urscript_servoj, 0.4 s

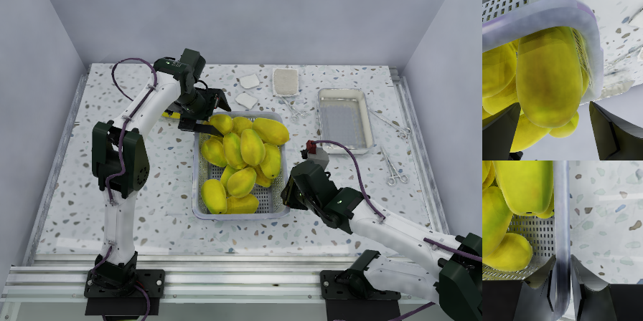R joints 44 63 33 -19 15 44, 221 -119 96, 65 26 -71, 2 -94 -33, 14. L joints -20 125 116 -68 17 -95, 425 64 142, 12 -35 -93, 95 -24 21, 76. Camera -159 7 962, 49 0 -87, 1 -100 0
servoj([0.7668, 1.0914, 0.5831, -0.3318, 0.2662, 0.7609]) # right
rq_move(212) # right
servoj([-0.3493, 2.1882, 2.0258, -1.1890, 0.2965, -1.6660]) # left
rq_move(29) # left

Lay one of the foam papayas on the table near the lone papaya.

rq_move(255) # right
servoj([-0.3490, 2.2130, 1.9980, -1.1539, 0.2736, -1.6706]) # left
rq_move(31) # left
